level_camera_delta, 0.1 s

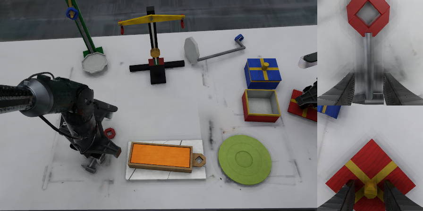R 374 540 325, -6 99 16, 95 1 31, 33. L -203 553 196, -7 98 -18, 92 -1 -40, 33. Camera 569, -6 85 52, 100 7 0

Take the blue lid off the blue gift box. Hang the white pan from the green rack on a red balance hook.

R500498499500500500501 L500501499500500500501
